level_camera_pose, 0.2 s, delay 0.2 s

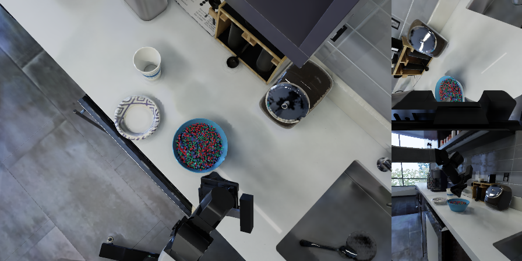R 50 861 24, 44 74 52, 7 54 -84, 38. Camera 1178, 0 98 19, 100 0 0
R513715256544574552507554416038

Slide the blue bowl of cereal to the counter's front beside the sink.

R506723258537579550507551414038
